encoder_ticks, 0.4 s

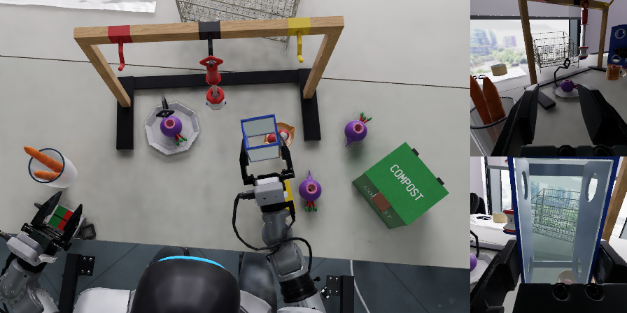R joints -5 -16 21 -20 3 -4 -12, 319 -70 136, 94 26 20, 24 -96 11, 60. L joints 24 16 45 -9 -45 -13 -71, 168 269 136, 89 -43 16, -42 -90 -8, 38. Camera 86 -43 927, 24 2 -97, 10 -100 0
1990,1871,2292,1821,2080,2008,1917,60,2320,2234,2555,1949,1541,1899,1236,38

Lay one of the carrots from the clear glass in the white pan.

1990,1871,2292,1821,2080,2008,1917,19,2230,2257,2598,2164,1518,1834,1177,38
